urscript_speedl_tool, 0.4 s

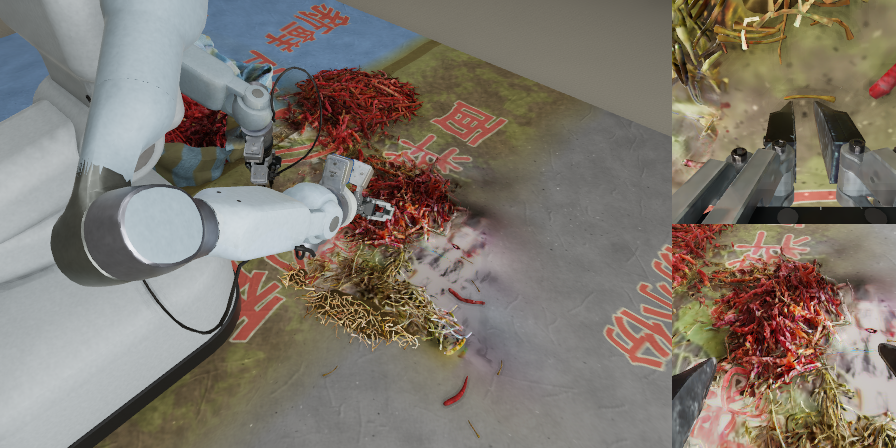R 71 764 814, 39 58 72, 88 0 -47, 101. L -186 978 1094, 1 98 20, -100 1 3, 14. Camera 990, 0 72 70, 100 0 0

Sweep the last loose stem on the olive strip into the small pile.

speedl(in_tool([0.000, 0.000, 0.000, 0.00, 0.00, 0.00]), a=5) # right
rq_move(0) # right
speedl(in_tool([0.034, -0.001, -0.008, 0.00, 0.00, 0.00]), a=5) # left
rq_move(219) # left
